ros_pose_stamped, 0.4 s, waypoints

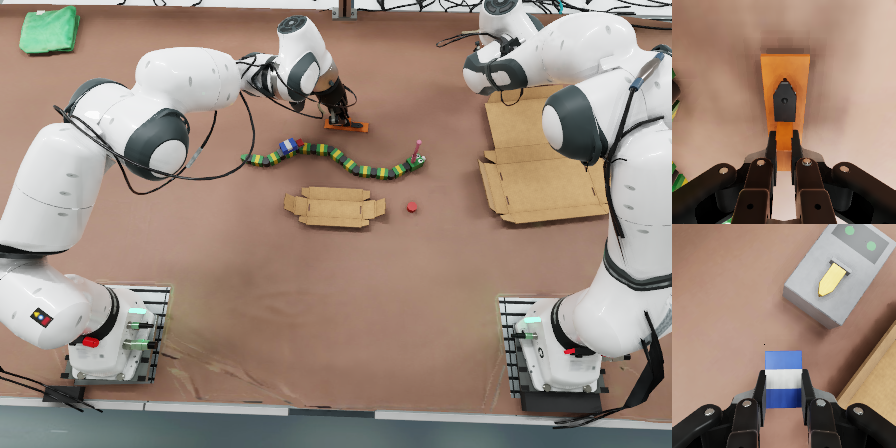R 707 -446 72, 24 -30 -92, -68 -73 6, 29. L 566 -21 32, -7 -34 -94, 99 -11 -3, 13. Camera -142 -15 1094, 35 1 -94, 2 -100 -1
right_pose: {position: {x: 0.7069, y: -0.4460, z: 0.0721}, orientation: {x: 0.914, y: -0.356, z: 0.169, w: 0.096}}
right_gripper: {position: 0.0286}
left_pose: {position: {x: 0.5656, y: -0.0213, z: 0.0321}, orientation: {x: 0.730, y: 0.659, z: -0.144, w: 0.106}}
left_gripper: {position: 0.0125}

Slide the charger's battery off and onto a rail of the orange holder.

right_pose: {position: {x: 0.6671, y: -0.3612, z: 0.0794}, orientation: {x: 0.978, y: -0.107, z: 0.174, w: 0.034}}
right_gripper: {position: 0.0000}
left_pose: {position: {x: 0.5669, y: -0.0203, z: 0.0287}, orientation: {x: 0.726, y: 0.665, z: -0.134, w: 0.110}}
left_gripper: {position: 0.0003}
